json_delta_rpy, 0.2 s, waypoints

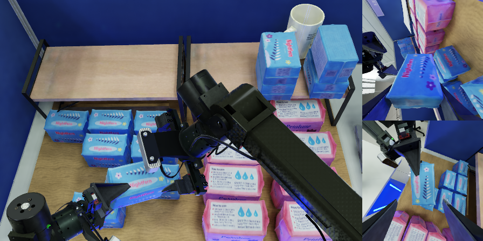R 291 86 252, -15 67 -73, 93 35 13, 88. L 258 170 192, 62 -74 -26, 1 34 -94, 77. Camera 5 -5 859, 54 8 -83, 5 -100 -6

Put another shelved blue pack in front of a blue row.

{"right": {"position": {"x": -0.1, "y": 0.3, "z": 0.8}, "rotation": {"roll": -0.4, "pitch": 0.3, "yaw": 0.0}}, "left": {"position": {"x": -2.7, "y": -2.3, "z": -0.5}, "rotation": {"roll": -0.1, "pitch": 0.3, "yaw": -1.2}, "grip": 0.41}}
